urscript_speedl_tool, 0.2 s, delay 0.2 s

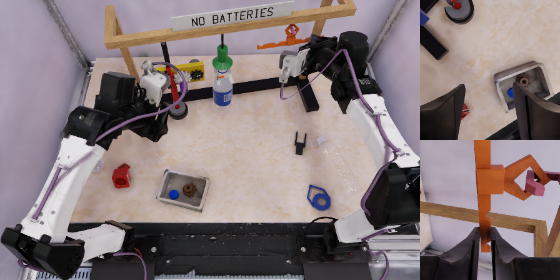R 259 617 653, -40 27 88, -4 -96 28, 12. L -167 681 434, 39 71 58, 83 0 -56, 55. Camera 960, -3 87 49, 100 4 0

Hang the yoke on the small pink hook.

speedl(in_tool([-0.002, -0.007, 0.008, -0.19, 0.01, -0.04]), a=5) # right
rq_move(255) # right
speedl(in_tool([0.000, 0.000, 0.000, 0.00, 0.00, 0.00]), a=5) # left
rq_move(96) # left
